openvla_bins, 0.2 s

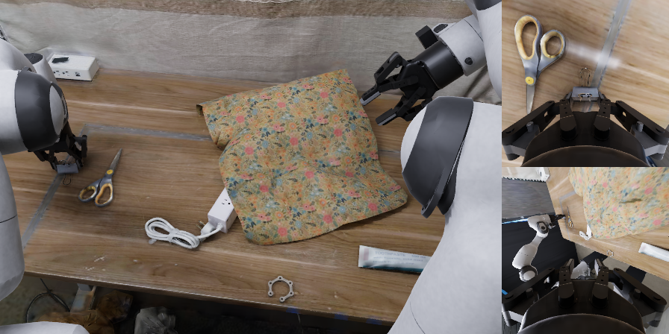R 237 -111 899, -77 54 34, 64 66 40, 45. L -480 -8 1252, -2 67 74, -99 10 -11, 48. Camera 953, 0 -66 -75

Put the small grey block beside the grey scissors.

128 128 128 128 128 128 135 128 128 128 128 128 128 24
